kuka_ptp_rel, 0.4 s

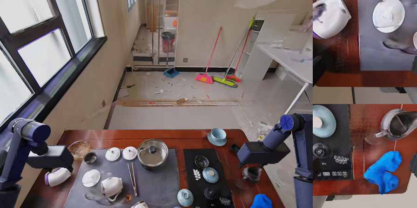R joints -58 76 99 -114 15 129 -3, 476 -409 194, 1 0 -100, 0 -100 0, 82. L joints 38 89 -75 -94 -12 128 -18, 475 409 195, 0 0 -100, -1 -100 0, 82. Base. Head 0 42. Camera 174 2 822, 75 -1 -66, -2 -100 -1

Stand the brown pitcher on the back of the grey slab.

SET_base({forward 19.9, left 2.0, turn_left -0.01})
